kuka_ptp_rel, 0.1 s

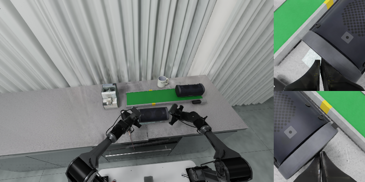R joints -1 81 -54 46 33 -80, 367 -207 100, 60 38 -70, 71 -66 24, 0. L joints -40 89 -63 9 17 7, 365 45 102, 64 -39 -66, -70 -66 -29, 0. Camera -41 48 827, 67 -3 -74, -8 -100 -3

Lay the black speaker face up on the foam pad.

R: PTP_REL {A1 0.07, A2 0.19, A3 0.71, A4 0.59, A5 -0.48, A6 -0.93}
L: PTP_REL {A1 -0.10, A2 0.23, A3 0.65, A4 1.41, A5 -0.59, A6 -1.33}
